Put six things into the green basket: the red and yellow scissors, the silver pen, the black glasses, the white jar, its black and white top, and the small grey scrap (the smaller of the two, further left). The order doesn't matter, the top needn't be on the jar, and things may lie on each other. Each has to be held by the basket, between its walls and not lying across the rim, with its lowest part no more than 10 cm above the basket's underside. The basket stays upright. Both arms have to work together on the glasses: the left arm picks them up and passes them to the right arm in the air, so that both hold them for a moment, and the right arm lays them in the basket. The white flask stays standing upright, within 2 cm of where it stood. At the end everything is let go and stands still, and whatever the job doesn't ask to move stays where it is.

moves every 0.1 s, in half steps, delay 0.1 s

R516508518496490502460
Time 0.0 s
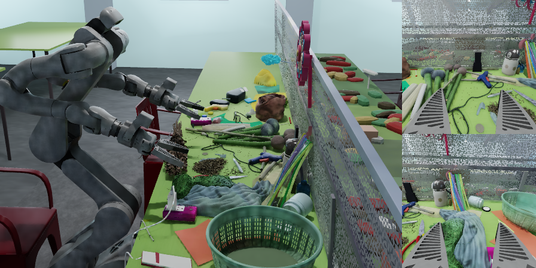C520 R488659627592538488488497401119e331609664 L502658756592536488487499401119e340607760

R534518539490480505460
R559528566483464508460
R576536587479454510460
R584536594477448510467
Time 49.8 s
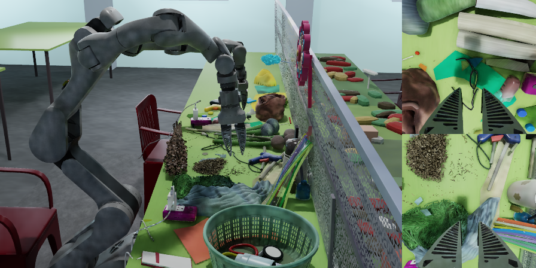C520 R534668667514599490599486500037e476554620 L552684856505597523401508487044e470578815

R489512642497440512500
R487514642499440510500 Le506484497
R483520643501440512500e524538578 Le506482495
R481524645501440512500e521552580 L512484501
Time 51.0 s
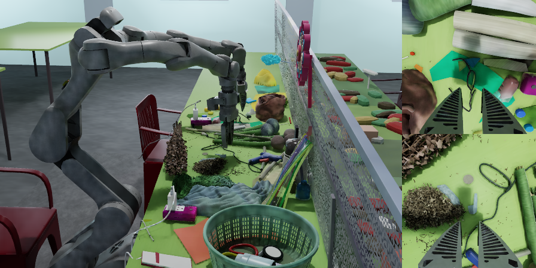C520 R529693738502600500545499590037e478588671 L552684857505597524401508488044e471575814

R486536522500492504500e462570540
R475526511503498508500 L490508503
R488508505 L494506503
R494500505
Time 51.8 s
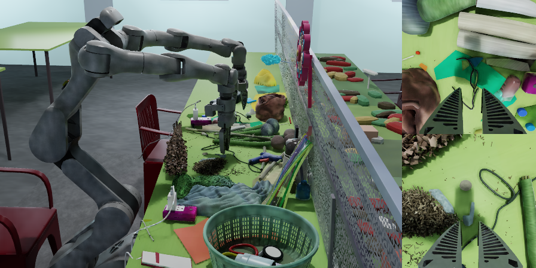C520 R528697740501600500541499591037e472600678 L552684857505597524401508487044e471573814

Re506492495
Re506492495
Re506492495
Re505492493
R500504498
R500508498
R500512498e489516509
R502510498e487518511
R493516495500500504500
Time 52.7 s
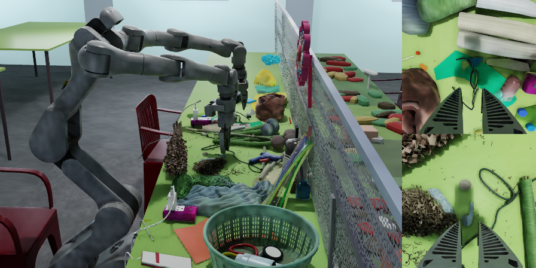C520 R528698740501600501540499591037e471601679 L552684857505597524401508487044e471573814

R495516494
R498514498498498502500
R498510500
R498510500
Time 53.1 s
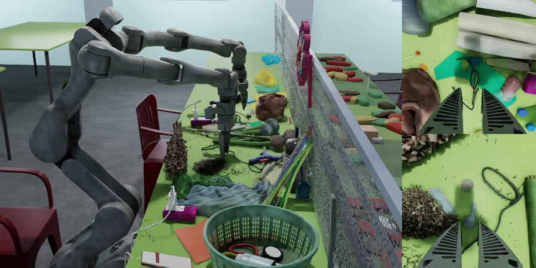C520 R527701739501600500540499592037e469604681 L552684857505597524401508487044e471573814

R498512500
R498508500
R498508502
R502510502
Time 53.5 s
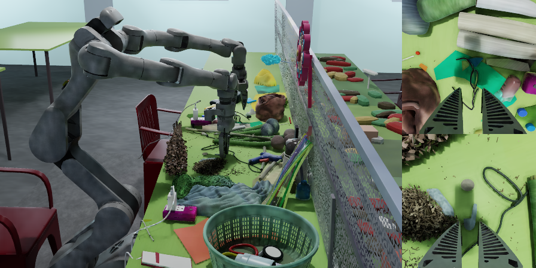C520 R527702739501600501540499592037e468605681 L552684857505597524401508487044e471573814

R500508500
R498510502
R500510502
R500508502
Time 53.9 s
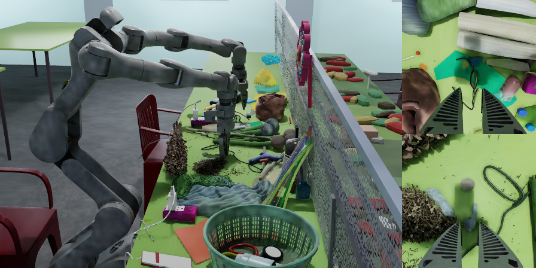C520 R527703739501600501540499592038e467606682 L552684857505597524401508487044e471573814

R500500500500500500500
hold
R500500500
R500498500
R500496500
R500496500
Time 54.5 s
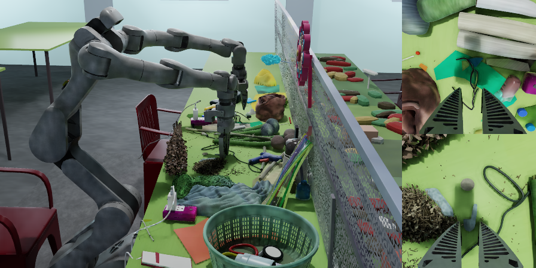C520 R527703739501600500539499592038e467606682 L552684857505597524401508487044e471573814

R504496500500502500462
R504496500500502500462
R502498502500500500482
R500498502500500500491
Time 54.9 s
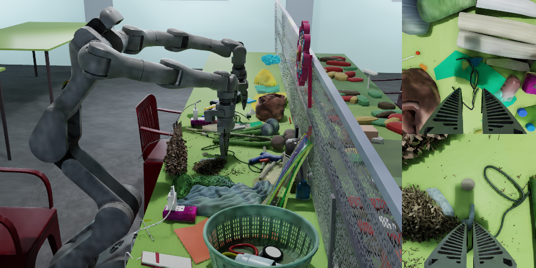C520 R527703739501600500539499592010e467606682 L552684857505597524401508487044e471573814

R502498500500500500491
R502498500500500500491
R502488500
R502476500
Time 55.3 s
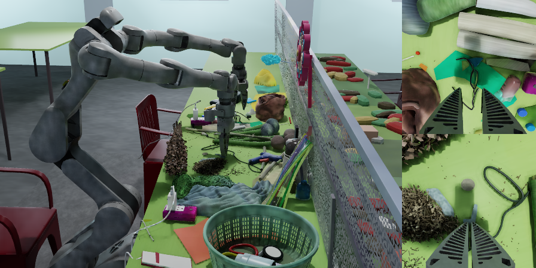C520 R527702739501600500539499592003e468605681 L552684857505597524401508487044e471573814

R502464500e534482456
R504456498e534474456
R511470493
R507488493
